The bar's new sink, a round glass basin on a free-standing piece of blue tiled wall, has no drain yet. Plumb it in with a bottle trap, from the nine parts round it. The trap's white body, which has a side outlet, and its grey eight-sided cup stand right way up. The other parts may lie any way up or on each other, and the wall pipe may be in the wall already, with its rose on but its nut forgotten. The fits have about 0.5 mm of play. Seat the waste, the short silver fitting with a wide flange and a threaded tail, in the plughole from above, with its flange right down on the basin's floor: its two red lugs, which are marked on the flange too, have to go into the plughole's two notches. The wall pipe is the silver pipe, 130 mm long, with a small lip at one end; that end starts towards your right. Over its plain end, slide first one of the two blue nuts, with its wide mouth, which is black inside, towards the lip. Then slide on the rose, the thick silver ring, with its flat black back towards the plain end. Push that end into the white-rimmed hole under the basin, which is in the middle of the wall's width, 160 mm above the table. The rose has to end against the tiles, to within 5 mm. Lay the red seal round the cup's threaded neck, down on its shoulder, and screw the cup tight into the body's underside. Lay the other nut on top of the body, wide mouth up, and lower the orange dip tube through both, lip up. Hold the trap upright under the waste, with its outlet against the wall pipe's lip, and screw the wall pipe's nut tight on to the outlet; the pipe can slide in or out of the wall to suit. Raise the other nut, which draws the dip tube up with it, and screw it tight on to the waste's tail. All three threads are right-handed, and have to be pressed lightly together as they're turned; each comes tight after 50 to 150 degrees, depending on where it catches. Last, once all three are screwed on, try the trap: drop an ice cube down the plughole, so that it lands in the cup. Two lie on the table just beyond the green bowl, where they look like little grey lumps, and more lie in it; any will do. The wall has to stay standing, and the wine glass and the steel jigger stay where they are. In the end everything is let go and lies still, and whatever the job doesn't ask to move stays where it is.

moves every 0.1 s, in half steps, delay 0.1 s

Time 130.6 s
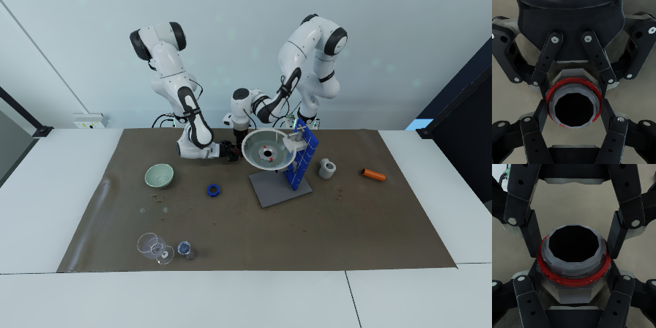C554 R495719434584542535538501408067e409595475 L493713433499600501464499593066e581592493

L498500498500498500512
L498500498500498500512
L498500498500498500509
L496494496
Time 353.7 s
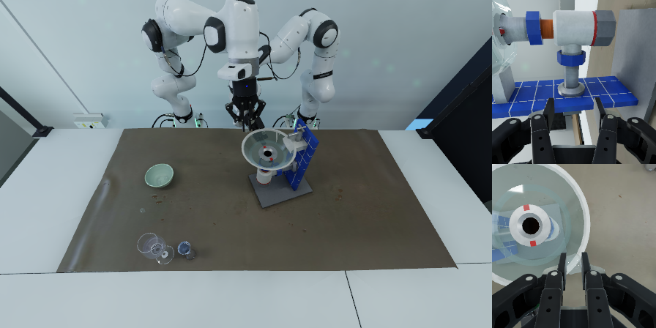C554 R501626378507594468402500479019e419592486 L524678415546514412495599513050e577590506

R606524456500474500490
R600534459500474502490
R575532468500480502490
R551544474500486502490
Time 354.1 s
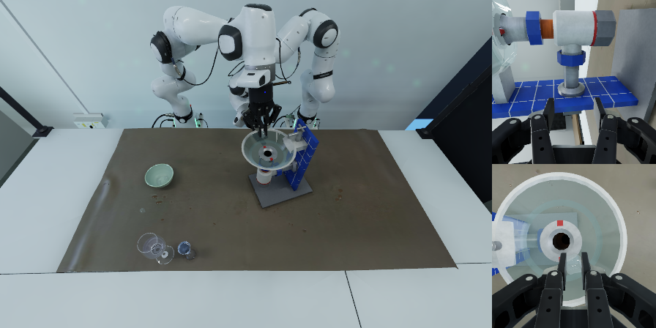C554 R515628374511594468405501469019e426598478 L524678415546514412495599513050e577590506

R532550482500492502490
R521552488500494502490
R517550492500494502490
R513548494
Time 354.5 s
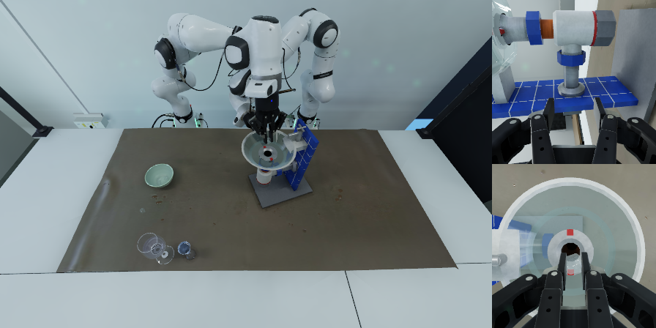C554 R519633372512594468406500466019e429601475 L524678415546514412495599513050e577590506

R510544497
R508540497
R506538497
R504536498
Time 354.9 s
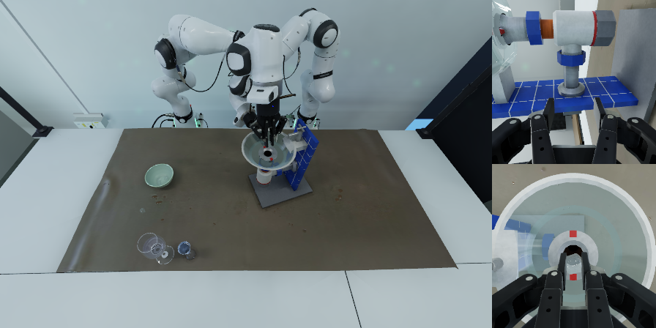C554 R520638372512594469406500465019e429601475 L524678415546514412495599513050e577590506

R502536498
R500530498
R498524498
R496518498
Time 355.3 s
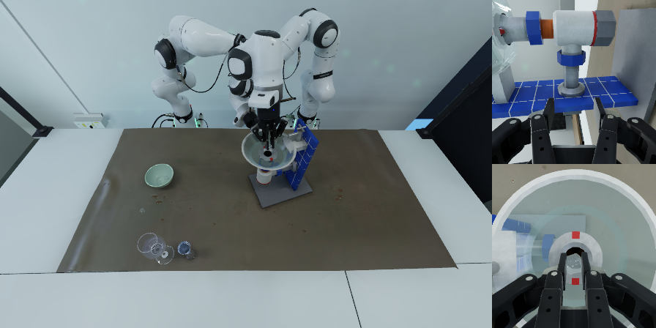C554 R521641372512594469406500465019e429601475 L524678415546514412495599513050e577590506

R494514499
R494512499
R494512499
R494510499
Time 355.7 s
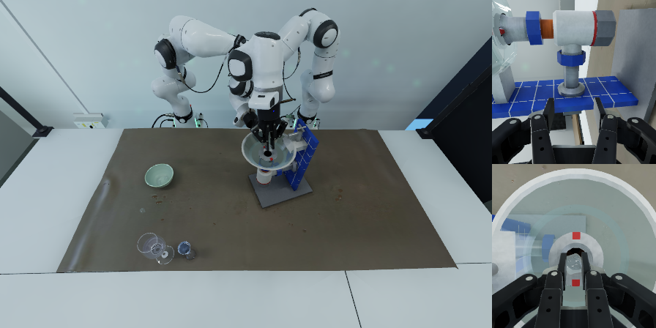C554 R521642371512594469406500465019e429601475 L524678415546514412495599513050e577590506

R494506501
R496502500
R496498502
hold
